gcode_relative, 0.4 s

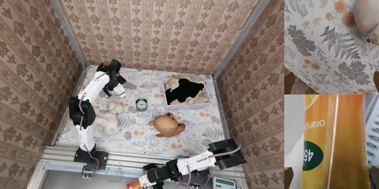R -98 -52 19, -26 47 -84, 89 46 -2, 96. L 415 203 175, 22 -5 -97, -76 63 -20, 97. Camera -115 -4 962, 54 3 -84, 9 -100 1

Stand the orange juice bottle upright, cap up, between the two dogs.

T1 G91 G1 X-0.4 Y-0.1 Z-0.1 A0.0 B0.2 C0.0 S97.0
T2 G91 G1 X-0.2 Y-0.2 Z0.6 A0.1 B-0.2 C0.0 S98.0
